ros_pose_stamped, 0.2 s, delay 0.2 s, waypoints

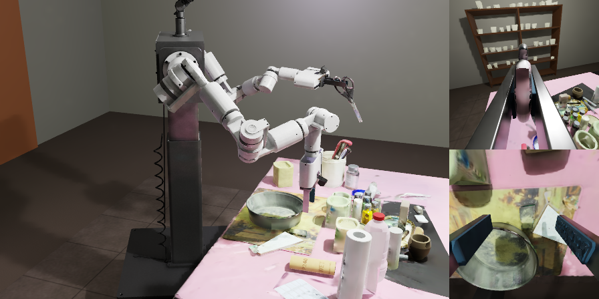R 433 -457 124, 0 0 -100, -44 -90 -1, 78. L 644 -57 453, 81 -58 -5, -58 -81 -9, 8. Base. Camera 40 -2029 905, 6 94 -34, 100 -6 0
right_pose: {position: {x: 0.4333, y: -0.4573, z: 0.1241}, orientation: {x: -0.974, y: 0.228, z: -0.001, w: 0.003}}
right_gripper: {position: 0.0777}
left_pose: {position: {x: 0.6442, y: -0.0572, z: 0.4527}, orientation: {x: 0.678, y: -0.253, z: 0.666, w: 0.181}}
left_gripper: {position: 0.0085}
base: {forward: 0.0000, left: 0.0000, turn_left: 0.000}

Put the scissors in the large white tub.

right_pose: {position: {x: 0.4332, y: -0.4567, z: 0.1245}, orientation: {x: -0.974, y: 0.227, z: -0.001, w: 0.003}}
left_pose: {position: {x: 0.6527, y: -0.0576, z: 0.4378}, orientation: {x: 0.718, y: -0.252, z: 0.623, w: 0.184}}
left_gripper: {position: 0.0000}
